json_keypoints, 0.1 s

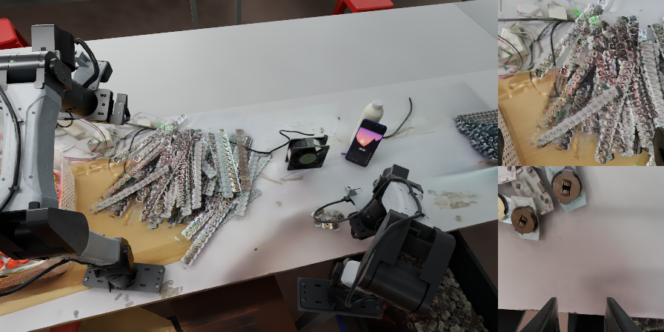R 170 -342 46, 4 3 -100, 39 -92 -1, 32. L 280 321 323, 49 0 -87, 0 -100 0, 98. Camera -192 -39 842, 57 3 -82, 8 -100 3
{"right": {"points": [165.5, -345.5, 166.0, 159.7, -317.9, 46.5, 180.0, -365.8, 45.7]}, "left": {"points": [221.1, 320.9, 427.4, 280.3, 261.8, 323.0, 280.5, 380.0, 323.2]}}

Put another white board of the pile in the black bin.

{"right": {"points": [178.0, -320.1, 170.6, 168.0, -295.0, 50.8, 190.2, -342.5, 50.4]}, "left": {"points": [221.1, 320.8, 427.4, 280.3, 261.6, 323.1, 280.5, 379.8, 323.1]}}
